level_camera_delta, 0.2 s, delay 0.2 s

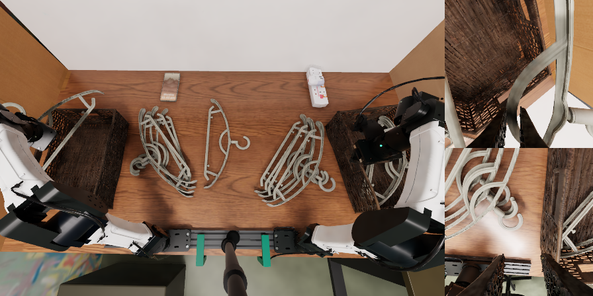R 415 579 184, 0 100 -1, 99 0 14, 31. L -558 555 265, -38 84 38, -77 -52 37, 13. Camera 791, -1 93 36, 100 1 0

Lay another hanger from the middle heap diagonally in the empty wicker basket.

R500500500500500500501 L491530493501500501487
